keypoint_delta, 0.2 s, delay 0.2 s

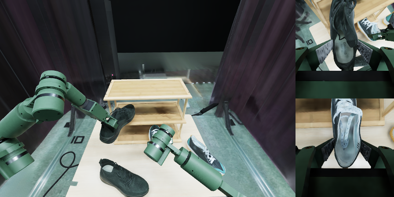R 59 664 462, -3 90 43, 100 2 2, 60. L -185 457 447, 18 89 41, 90 2 -44, 63. Base. Camera 750, 0 56 83, 100 0 0

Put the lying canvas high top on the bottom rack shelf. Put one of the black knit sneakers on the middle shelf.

R490510551541500501462499498 L546506557436499538500500478 B500500500
